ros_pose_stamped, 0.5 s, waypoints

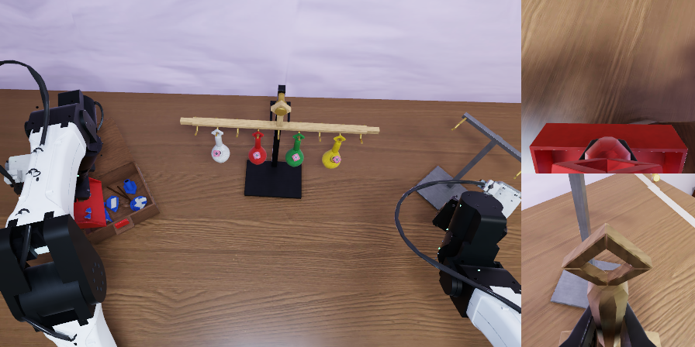R 367 -363 183, 70 -56 -45, -62 -79 2, 14. L 387 455 149, -13 55 -83, 95 29 5, 14. Camera 66 59 849, 47 -1 -88, 1 -100 2
right_pose: {position: {x: 0.3669, y: -0.3632, z: 0.1825}, orientation: {x: 0.807, y: -0.275, z: 0.492, w: 0.178}}
right_gripper: {position: 0.0137}
left_pose: {position: {x: 0.3872, y: 0.4545, z: 0.1487}, orientation: {x: -0.562, y: -0.773, z: -0.194, w: 0.223}}
left_gripper: {position: 0.0138}

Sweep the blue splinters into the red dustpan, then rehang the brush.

right_pose: {position: {x: 0.3829, y: -0.4046, z: 0.1876}, orientation: {x: 0.776, y: -0.343, z: 0.478, w: 0.229}}
right_gripper: {position: 0.0000}
left_pose: {position: {x: 0.3926, y: 0.4385, z: 0.1724}, orientation: {x: -0.514, y: -0.742, z: -0.276, w: 0.331}}
left_gripper: {position: 0.0000}
